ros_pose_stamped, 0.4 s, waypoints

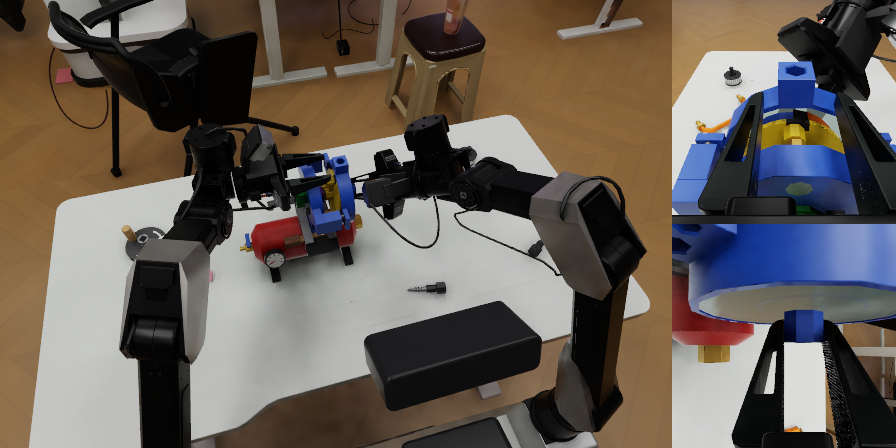R 436 -66 173, 50 70 -50, 71 -1 70, 22. L 440 -4 243, -2 -100 0, -100 2 0, 42. Camera -51 109 805, 55 -16 -82, -27 -96 0
right_pose: {position: {x: 0.4364, y: -0.0663, z: 0.1729}, orientation: {x: 0.507, y: 0.704, z: 0.498, w: 0.000}}
right_gripper: {position: 0.0220}
left_pose: {position: {x: 0.4402, y: -0.0039, z: 0.2429}, orientation: {x: 0.495, y: -0.505, z: 0.497, w: 0.503}}
left_gripper: {position: 0.0423}

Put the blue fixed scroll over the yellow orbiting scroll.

right_pose: {position: {x: 0.4370, y: -0.0644, z: 0.1749}, orientation: {x: 0.509, y: 0.702, z: 0.497, w: 0.005}}
right_gripper: {position: 0.0000}
left_pose: {position: {x: 0.4405, y: -0.0031, z: 0.2438}, orientation: {x: 0.494, y: -0.505, z: 0.498, w: 0.503}}
left_gripper: {position: 0.0430}
